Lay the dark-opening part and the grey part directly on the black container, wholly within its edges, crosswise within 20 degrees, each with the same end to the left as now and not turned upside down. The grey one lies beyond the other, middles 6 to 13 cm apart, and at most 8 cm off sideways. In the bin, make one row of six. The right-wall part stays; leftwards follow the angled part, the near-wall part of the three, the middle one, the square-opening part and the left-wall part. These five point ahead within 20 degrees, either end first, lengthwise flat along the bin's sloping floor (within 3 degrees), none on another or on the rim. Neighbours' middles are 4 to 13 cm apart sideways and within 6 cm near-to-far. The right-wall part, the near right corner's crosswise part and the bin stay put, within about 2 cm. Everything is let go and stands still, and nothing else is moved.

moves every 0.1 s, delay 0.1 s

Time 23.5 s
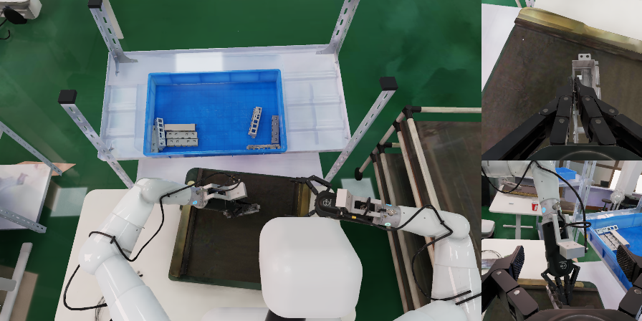C561 R528706335403509521519482597099e633709261 L509776351566573515518503402003e412700290

L506523483499504500498
L507527480499505500498
L507531476498504501498
L507532477498504501498
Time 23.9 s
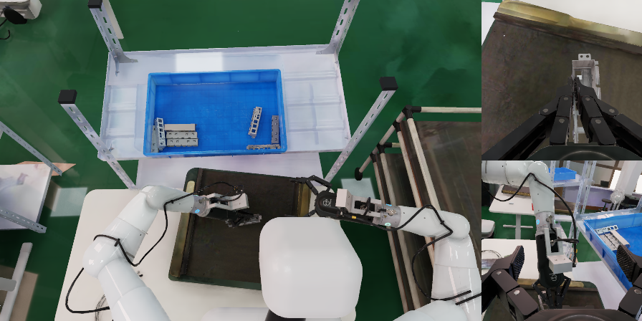C561 R528706335403509521519482597099e633709261 L510786344566574510513502401003e413705288

L508532477499505500498
L507533477499504501498
L505524483
L506524484499503500498
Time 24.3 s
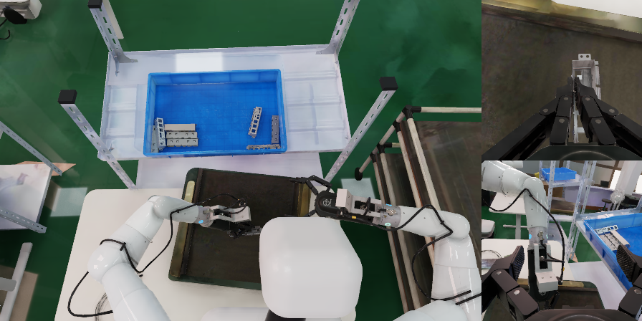C561 R528706335403509521519482597099e633709261 L512798337566575506508501400003e414711286

L506529485499504500498
L506535482498504500498
L506523487498503500498
L505521490
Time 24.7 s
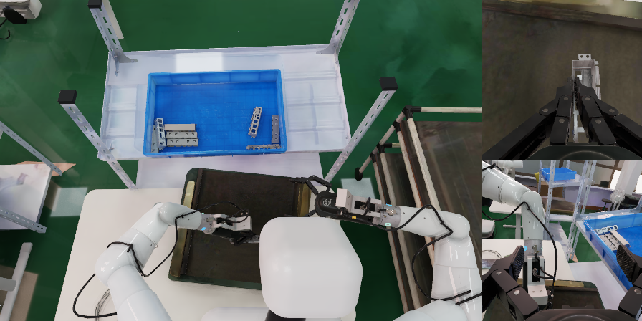C561 R528706335403509521519482597099e633709261 L513809332566575502503501400003e417716286

L505521492499502500498
L504523491
L505518492499502500498
L505514493
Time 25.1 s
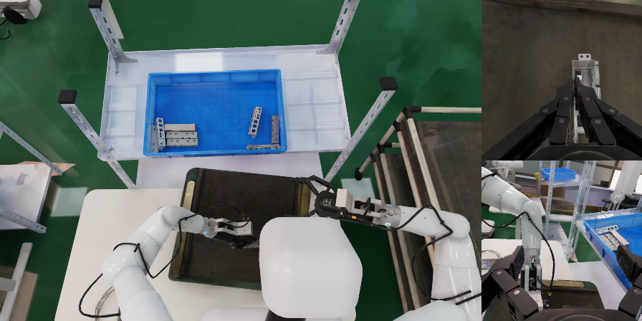C561 R528706335403509521519482597099e633709261 L514816330565576501500501400003e420720285

L504510495
L503509496
L503508498499501500498
L504507497
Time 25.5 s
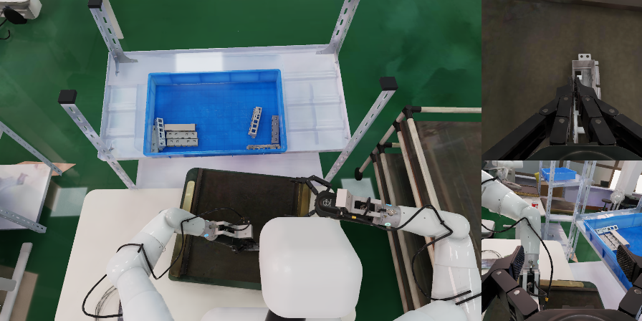C561 R528706335403509521519482597099e633709261 L514821328565576499499500400003e422722285

L505506497
L504507497
L503505498
L503502499
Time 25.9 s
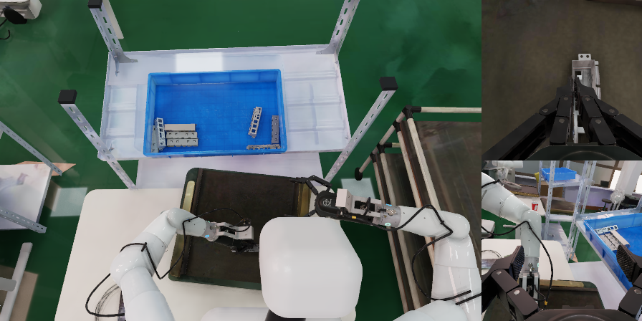C561 R528706335403509521519482597099e633709261 L514823328565576499499499400003e423723285

L503500500
L503500500
L503499499
L502499499
L502499499
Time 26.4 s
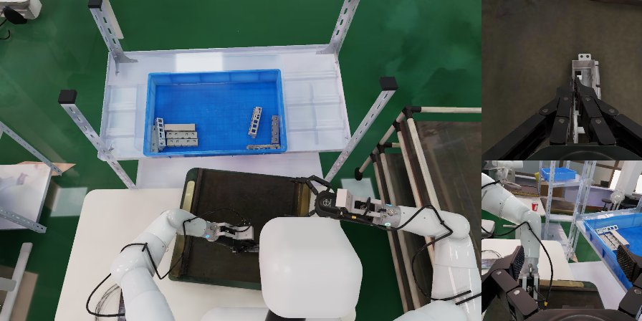C561 R528706335403509521519482597099e633709261 L515823328565576499499499400003e423723285

hold
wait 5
L501500500500501500526
L500500500500501500526
L500500501500500500520
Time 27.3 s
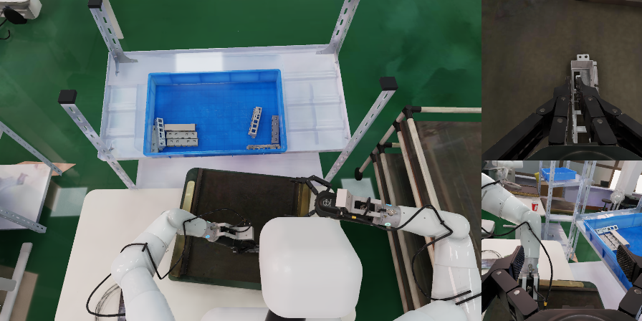C561 R528706335403509521519482597099e633709261 L515823327565576498498499400022e424723285

L501500500500500500505
hold
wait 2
L499492501
L499484501501499500500
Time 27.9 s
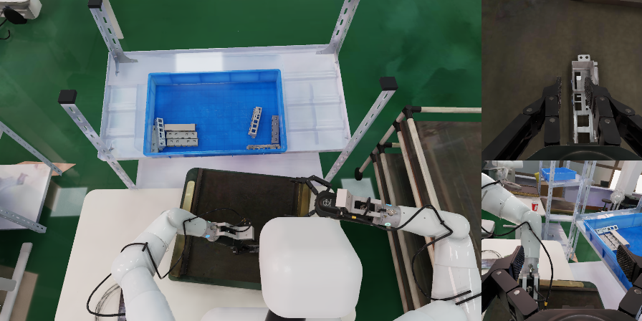C561 R528706335403509521519482597099e633709261 L516822327566576498499499400027e422722285

L493471506501496500500
L488464510502495500500
L481460519502494500500
L477459523501493500500
